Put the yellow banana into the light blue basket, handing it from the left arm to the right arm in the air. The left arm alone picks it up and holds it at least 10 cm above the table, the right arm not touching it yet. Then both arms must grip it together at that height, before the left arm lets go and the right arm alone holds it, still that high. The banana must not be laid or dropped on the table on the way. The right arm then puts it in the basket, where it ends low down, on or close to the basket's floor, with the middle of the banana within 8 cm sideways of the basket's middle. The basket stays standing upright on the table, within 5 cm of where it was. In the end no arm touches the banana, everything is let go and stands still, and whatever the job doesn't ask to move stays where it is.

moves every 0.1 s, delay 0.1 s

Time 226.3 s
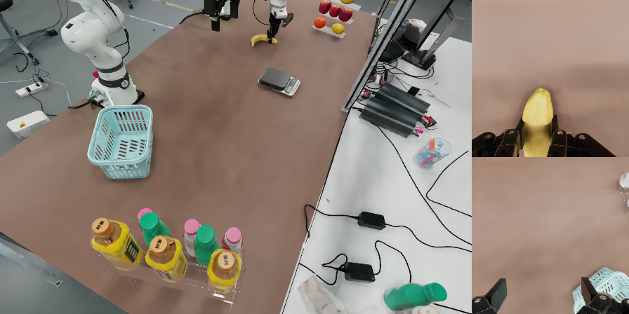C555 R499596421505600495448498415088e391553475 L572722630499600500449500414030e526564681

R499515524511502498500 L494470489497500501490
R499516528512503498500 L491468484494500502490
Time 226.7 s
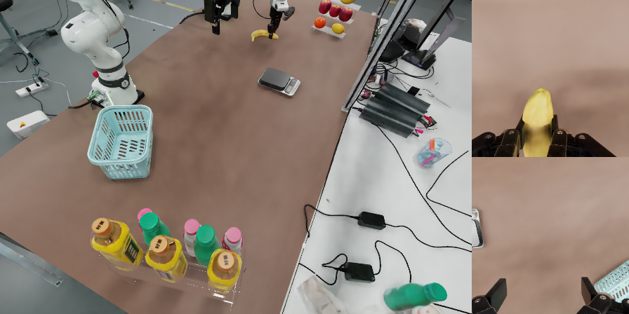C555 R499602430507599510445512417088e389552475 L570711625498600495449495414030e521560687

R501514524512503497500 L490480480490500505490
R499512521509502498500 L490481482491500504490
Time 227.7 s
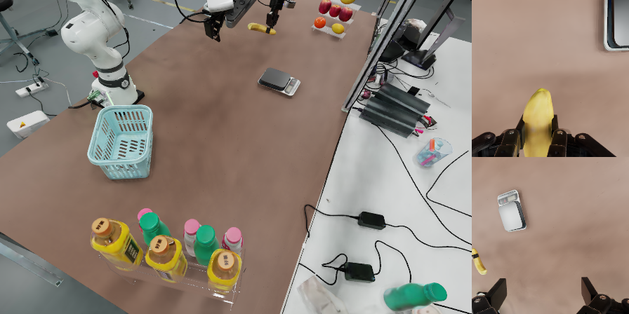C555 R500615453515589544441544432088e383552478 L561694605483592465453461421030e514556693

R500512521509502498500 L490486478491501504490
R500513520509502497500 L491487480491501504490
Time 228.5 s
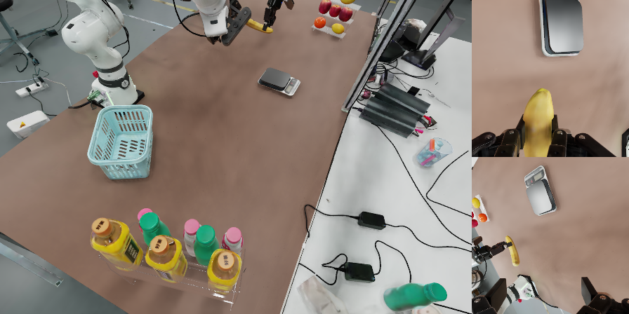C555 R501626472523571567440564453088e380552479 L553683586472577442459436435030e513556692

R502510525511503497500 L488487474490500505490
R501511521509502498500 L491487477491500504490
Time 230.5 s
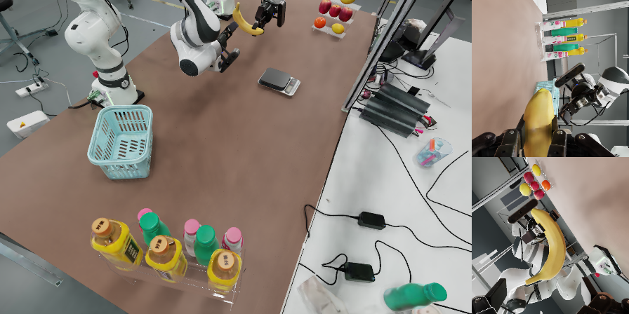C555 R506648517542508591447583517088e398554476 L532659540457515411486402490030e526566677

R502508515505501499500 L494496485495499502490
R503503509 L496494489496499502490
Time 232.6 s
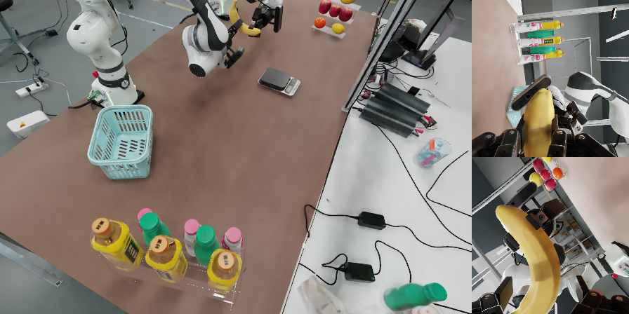C555 R512652536543495590452583528073e411559478 L527654529457500410491400504030e529571671

R505502510500500500489
R505501508500500500491
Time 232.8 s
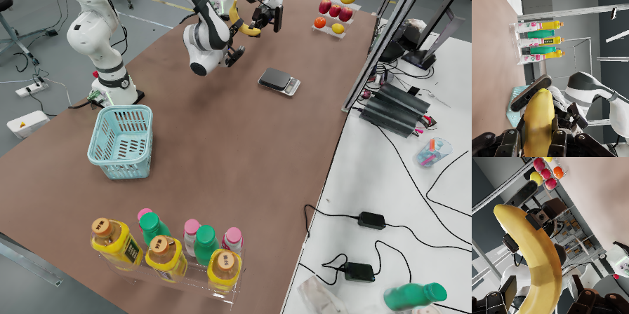C555 R513652537543495590452583528064e411559478 L527654529457500410491400504030e529571671

R505502507
R504502507
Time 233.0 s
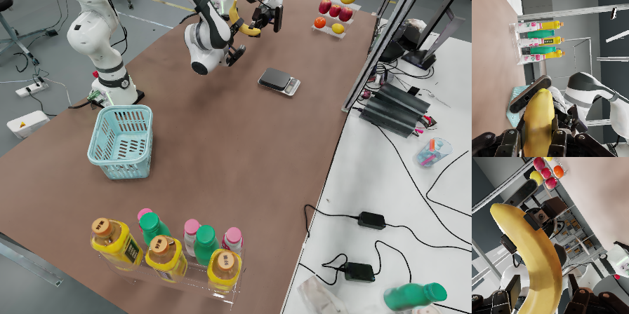C555 R514652539543495590452583528059e412559479 L527654529457500410491400504030e529571671

R504501508
R503501505
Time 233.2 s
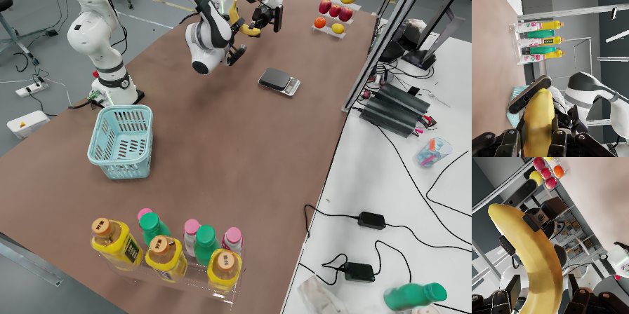C555 R515652540543495590452583528059e412559479 L527654529457500410491400504030e529571671

R502501502500500500460
R501502501500500500460
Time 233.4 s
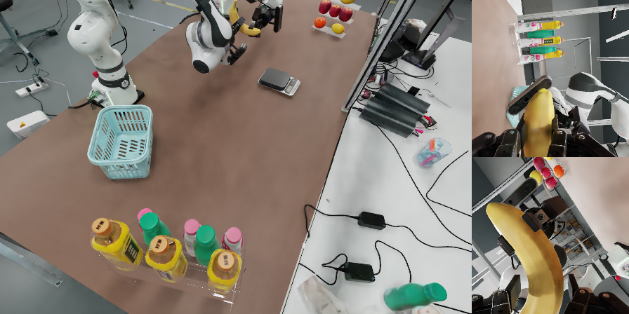C555 R515652541543495590452583528058e413559479 L527654529457500410491400504030e529571671

R501502501500500500460
R501501502500500500460
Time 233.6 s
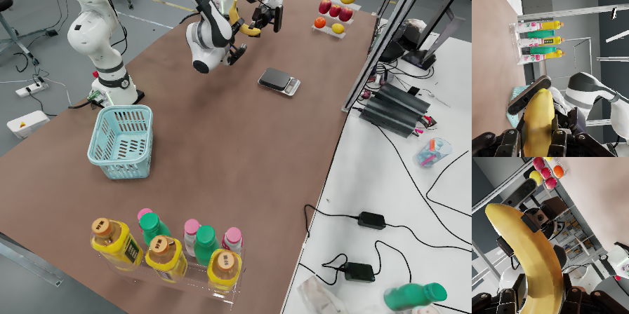C555 R515652541543495590452583528043e413559479 L527654529457500410491400504030e529571671

R501501502500500500463
R501501502500500500464
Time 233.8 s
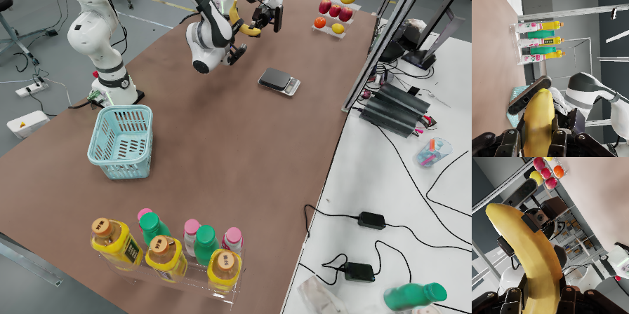C555 R515652541543495590452583528037e413559479 L527654530457500410491400504030e529571671

R501501502500500500464
R501501502500499500464
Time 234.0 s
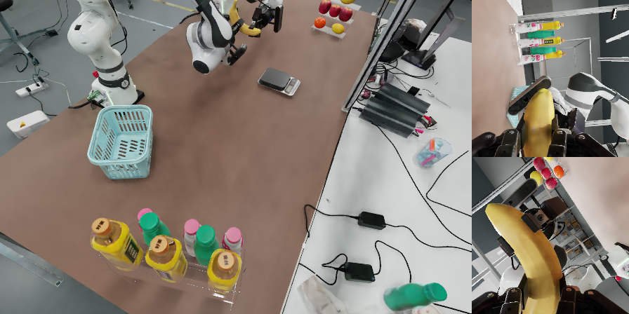C555 R515652541543495590452583528037e413559479 L528654530457500410491400504030e529571671

hold
hold
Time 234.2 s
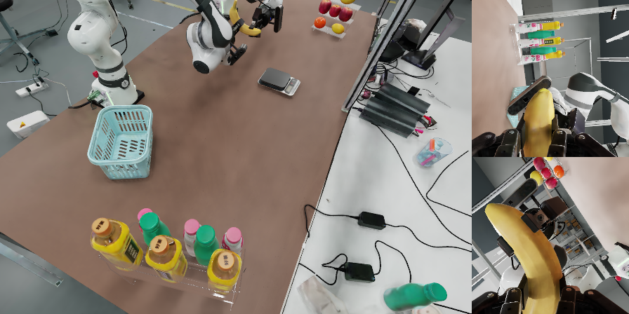C555 R516652541543495590452583528037e413560479 L528654530458500409491400504030e529571671

L498499499
L498499499
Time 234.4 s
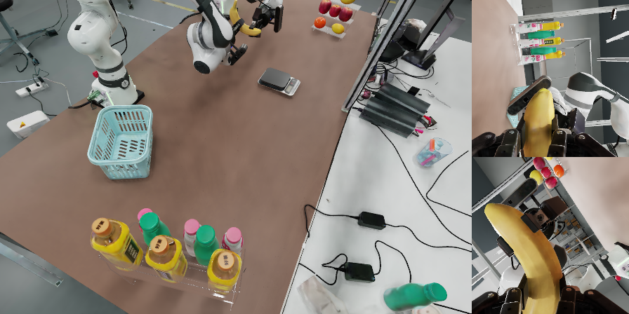C555 R516652541543495590452583528037e414560479 L528654530458500409491400504030e529571671

L498499499
L498500499
L498500499499501501540
L499500500499501501540
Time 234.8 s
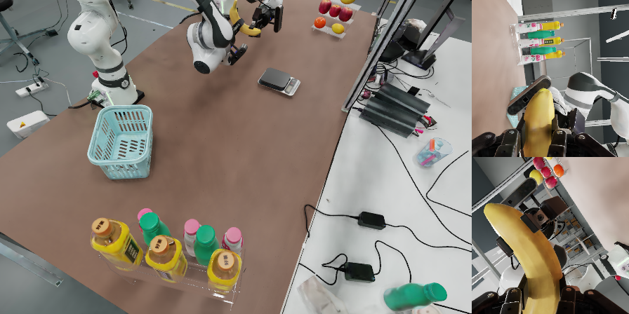C555 R515652542543495590452583528037e414560479 L528654530457500410492400504030e529571671

R496501492 L503500510500501501540
R492501484 L510501520501500500540
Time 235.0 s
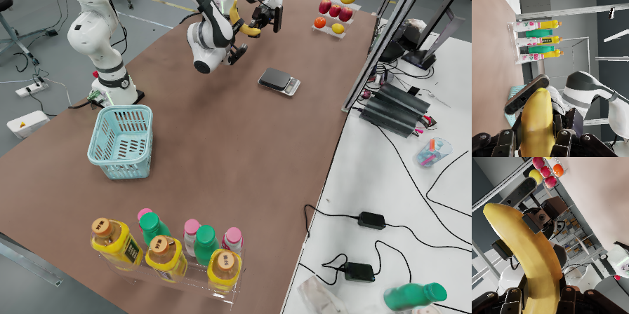C555 R515652542543495590452583527037e414560479 L527654530457499410492400504043e529571671

R484500472498501501490 L513500527500500500540
R480499469497501502490 L511500525499500500530
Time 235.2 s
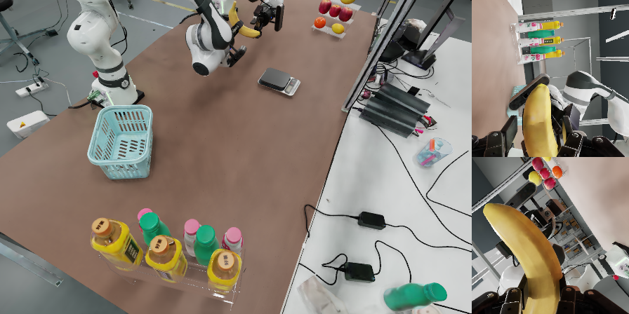C555 R514653538543496590451583527037e412559478 L529654534457500410492400504062e529569673

R483498477497501502490 L506502516500500500521
R484500478496501503490 L506500516500500500511
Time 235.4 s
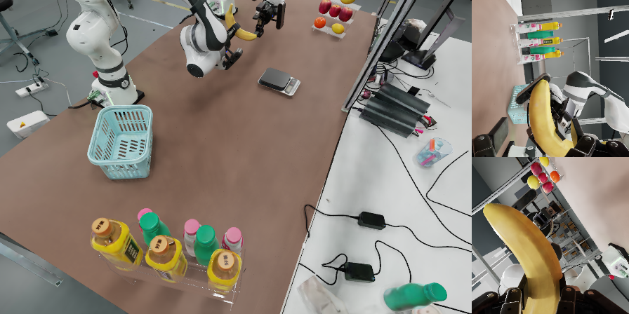C555 R510653532544498590451583526037e409558477 L531654538457500410492400504080e529568676

R481503475493501505490 L508500519
R483500476494501504490 L509500518
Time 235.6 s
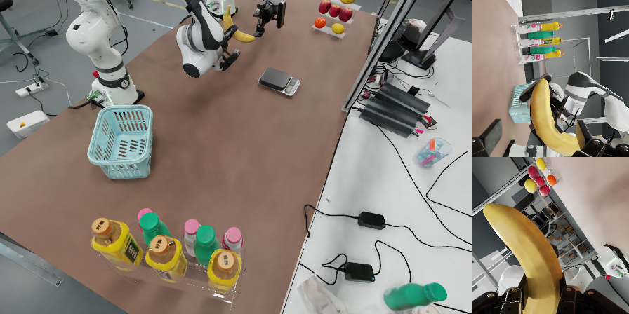C555 R507654528544503590448583523037e405556477 L532654541457500410492400504087e529567677

R482497477494501505490 L504501509
R481503477492501506490
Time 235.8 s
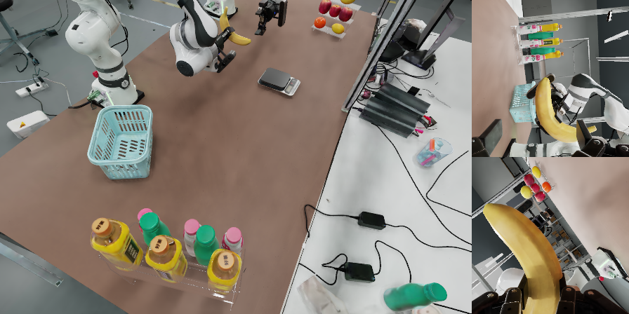C555 R503654523545508589446582520037e398554477 L534654544457500410492400504087e528566679

R483501477493502505490
R482498477494502505490 L503501501
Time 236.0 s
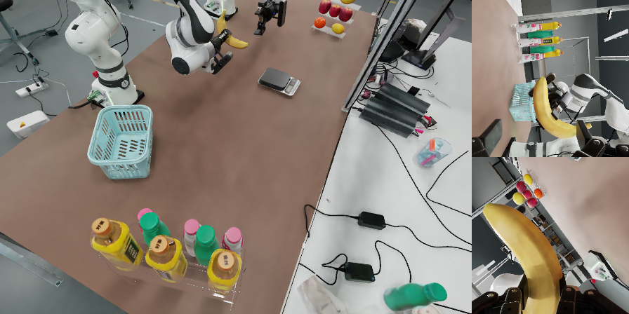C555 R500655518546516588443581515037e394553478 L533654544457500410492400504087e528566679

R479504476492501506490 L503501501
R483502478493501504490
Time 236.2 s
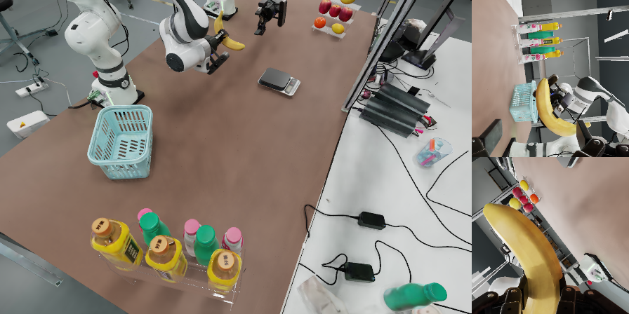C555 R497655514546522586440579512037e387552478 L534654544457500410492400504087e528566679

R482498477494501504490
R479503477492501506490
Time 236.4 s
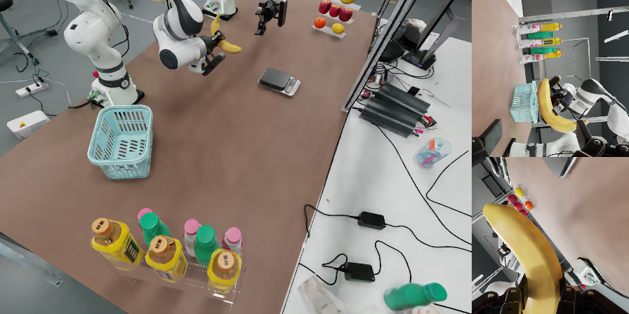C555 R493655509546527585438578509037e382552479 L534654544457500410492400504087e528566679

R483501478493502505490
R481498478494502505490
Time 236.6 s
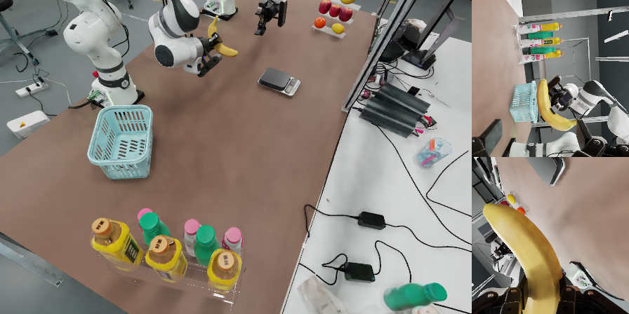C555 R490656504546534582435575505037e377552480 L534654544457500410492400504087e528566679

R479504476492501507490
R482503478493501505490
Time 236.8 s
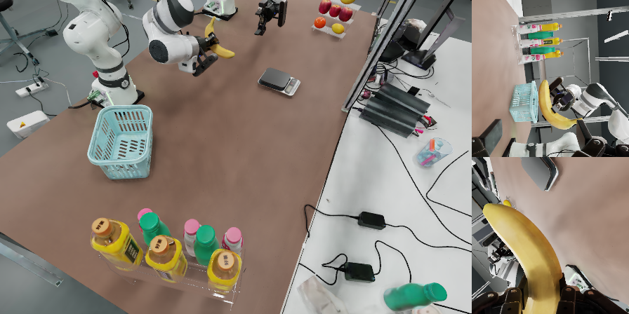C555 R486657500545540580431573502037e372552482 L534654544457500410492400504087e528566679

R481499479494502504490
R479504477492502506490
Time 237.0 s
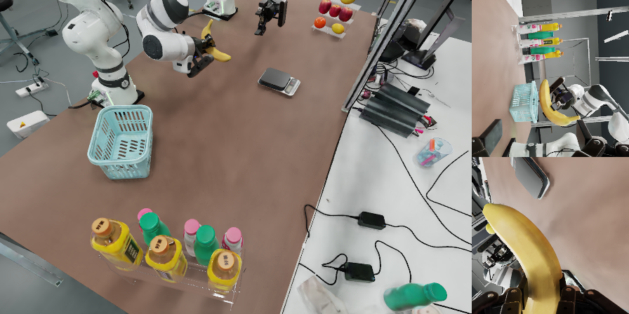C555 R483657495544545577429571499037e367553484 L534654544457500410492400504087e528566679

R482502478493502505490
R481500480494501505490
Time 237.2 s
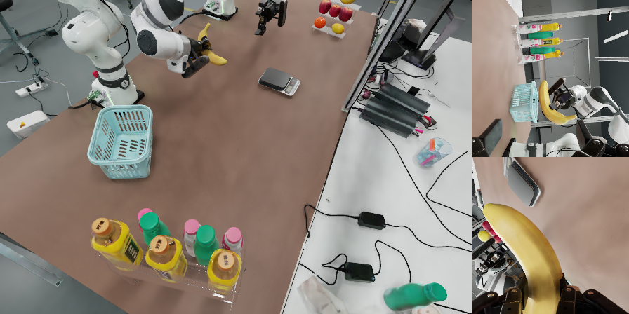C555 R479658490544552574426568496037e363553486 L534654544457500410492400504087e528566679

R478504477492501506490
R482502477493502505490
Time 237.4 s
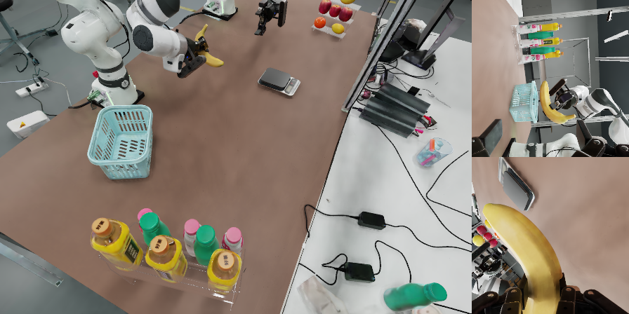C555 R476658486542557571424564493037e360554488 L534654544457500410492400504087e528566679

R481500480494502505490
R478504478493501506490
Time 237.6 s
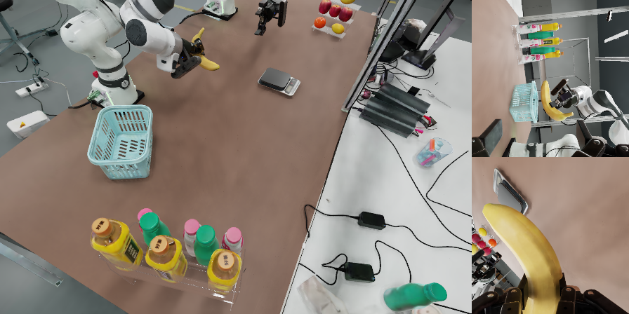C555 R472658481541562567422561491037e357555491 L534654544457500410492400504087e528566679

R482503478493501505490
R481501480494501505490
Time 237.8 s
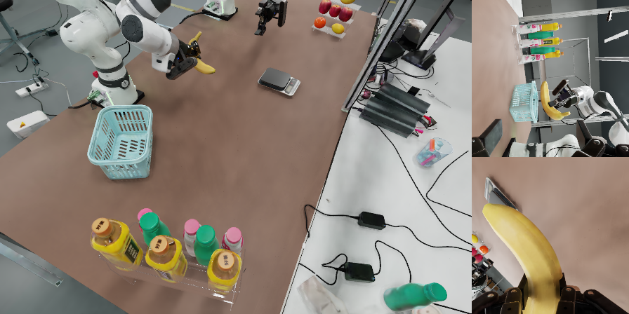C555 R468659476539567563419558489037e355556493 L534654544457500410492400504087e528566679

R479504477492502506490
R481503478493502505490
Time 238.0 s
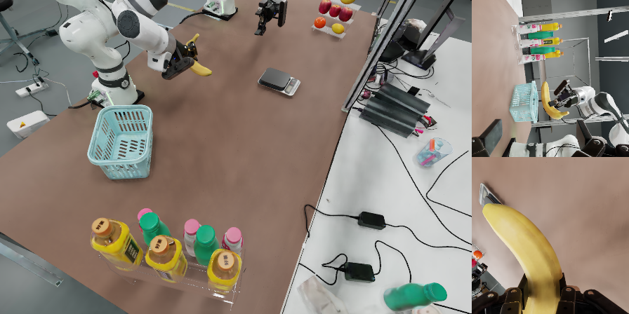C555 R465660472537571560417554487037e353557495 L534654544457500410492400504087e528566679

R481501481493502505490
R479504478492501507490
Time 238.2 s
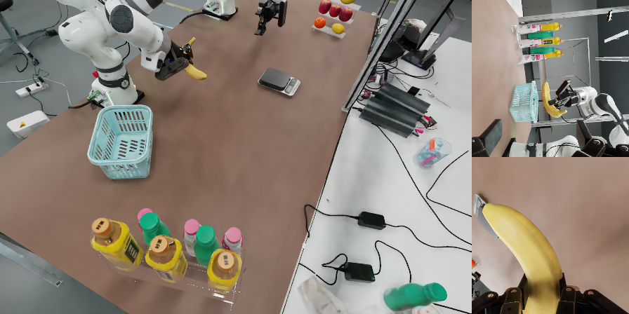C555 R461660468535576555415550485037e352558498 L534654544457500410492400504087e528566679

R482503479493502505490
R481502480494502505490e501504516
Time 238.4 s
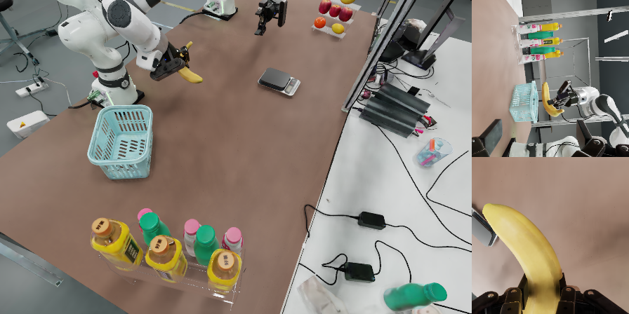C555 R457661463532580550413546483037e351559500 L534654544457500410492400504087e528566679

R478504477492502506490e502504517
R481503479493501505490
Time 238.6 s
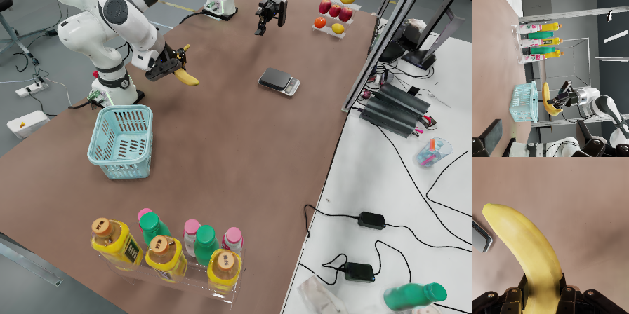C555 R454662458530584546411542482037e351560502 L534654544457500410492400504087e528566679

R482502481494501505490
R479504477492502506490
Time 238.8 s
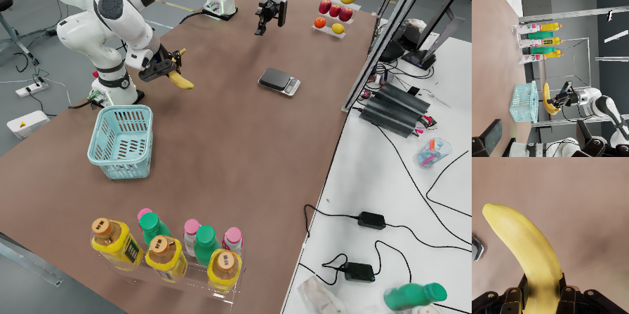C555 R450662454527587541409538481037e352560505 L534654544457500410492400504087e528566679

R481503479493502505490
R481503481493502505490
